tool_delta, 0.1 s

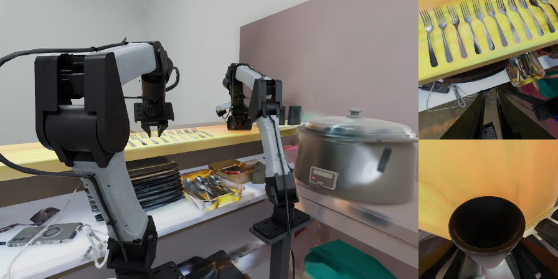R 139 126 1034, 12 93 35, -11 -34 93, 68. L -165 108 649, -18 79 58, 95 0 30, 24. Camera 400, 0 20 98, 100 0 0

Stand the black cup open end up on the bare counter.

R489513473491516520459 L500500500500500500501
